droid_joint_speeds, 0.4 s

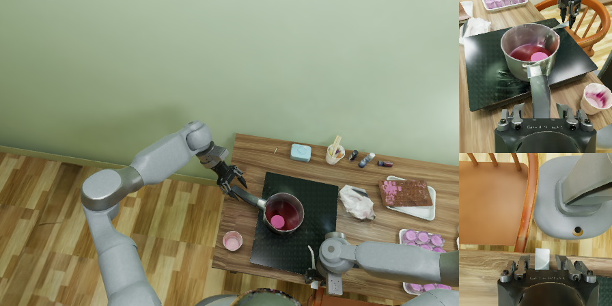R joints -140 -33 62 132 -26 14 -54, 187 -244 69, -16 0 -99, 2 100 0, 46. L joints -14 -54 71 -69 -39 -4 72, 473 35 150, -31 -57 -76, -88 48 0, 57. Camera 33 54 1288, 47 3 -88, 9 -100 1

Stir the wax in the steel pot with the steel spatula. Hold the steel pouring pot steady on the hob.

[0.00, 0.00, 0.00, 0.00, 0.00, 0.00, 0.00, 0.55, -0.03, 0.00, 0.04, 0.00, -0.03, -0.01, -0.02, 0.45]
